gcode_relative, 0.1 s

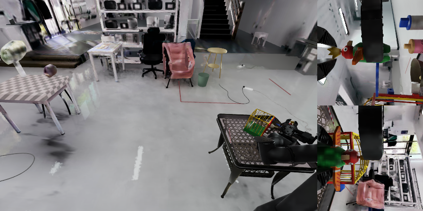R 361 -63 189, 95 31 -5, 31 -95 -1, 35. L 357 -54 274, 43 -90 -1, 90 43 0, 20. Camera -163 1197 1055, 77 -23 -59, -29 -96 0

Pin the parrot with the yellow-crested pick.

T1 G91 G1 X0.0 Y0.0 Z0.0 A0.0 B0.0 C0.0 S0.0
T2 G91 G1 X0.0 Y0.0 Z-1.4 A0.0 B0.0 C0.0 S0.0
